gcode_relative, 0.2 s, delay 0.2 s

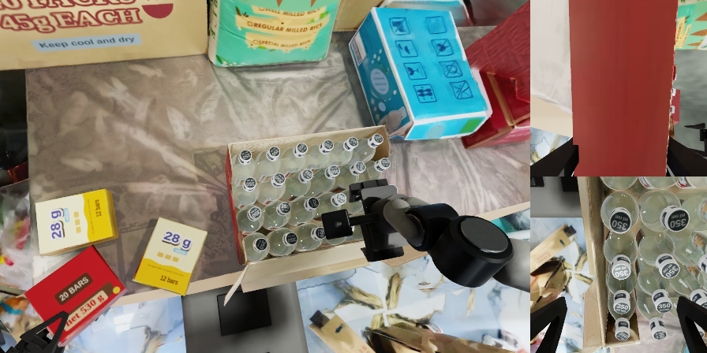R 302 -178 264, -1 0 -100, 100 0 -1, 89. L 219 419 54, 73 -64 -24, 19 -14 97, 42. Camera 275 113 822, 24 -21 -95, -17 -97 17

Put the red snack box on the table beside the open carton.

T2 G91 G1 X22.5 Y-21.6 Z19.1 A0.2 B0.6 C-0.9 S0.0
